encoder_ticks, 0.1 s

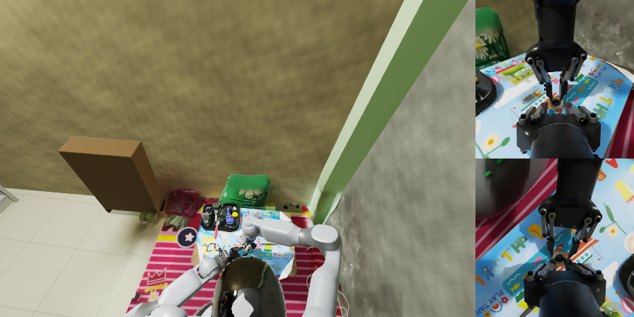R joints 30 70 -85 88 6 -18 -65, 447 -25 15, 0 0 -100, 65 76 0, 16. L joints 56 -54 10 -108 -26 29 5, 441 -18 12, 56 -63 -54, -75 -67 0, 33. Camera -43 26 1274, 70 4 -71, 9 -100 3
2388,2848,1086,3046,2112,1845,1313,16,2688,1437,2164,818,1754,2379,2109,33

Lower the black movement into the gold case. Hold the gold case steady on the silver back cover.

2386,2851,1084,3043,2111,1845,1313,11,2688,1437,2164,818,1754,2378,2109,27
